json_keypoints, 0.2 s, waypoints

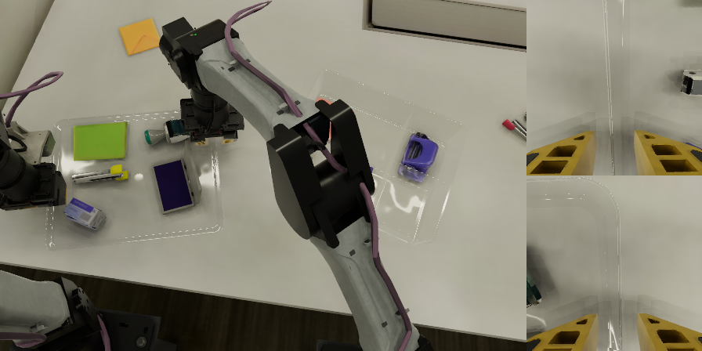R 358 95 28, 1 1 -100, 25 -97 0, 25. L 199 358 22, 5 0 -100, 25 -97 2, 25. Camera -10 -9 707, 41 1 -91, 13 -99 5
{"right": {"points": [357.5, 94.6, 148.2, 352.5, 117.2, 28.3, 363.8, 73.4, 28.1]}, "left": {"points": [192.8, 358.1, 141.4, 204.8, 335.9, 21.9, 193.4, 379.6, 21.2]}}

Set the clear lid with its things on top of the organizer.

{"right": {"points": [356.8, 93.6, 135.3, 351.8, 115.5, 15.4, 362.8, 72.9, 15.2]}, "left": {"points": [196.6, 358.9, 133.7, 211.2, 339.3, 14.2, 200.0, 382.0, 14.0]}}
